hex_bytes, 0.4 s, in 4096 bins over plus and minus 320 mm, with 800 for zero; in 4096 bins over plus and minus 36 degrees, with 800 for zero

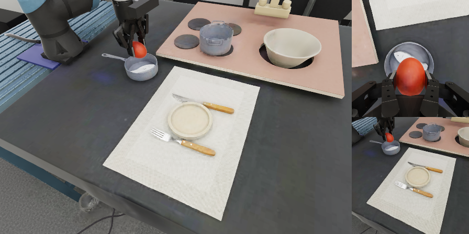R -147 363 575, 0 100 0, -56 0 -83, 44. Camera 466, -4 79 61, 100 5 0

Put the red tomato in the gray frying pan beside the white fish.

7DD7EF8137FA7F7811F47
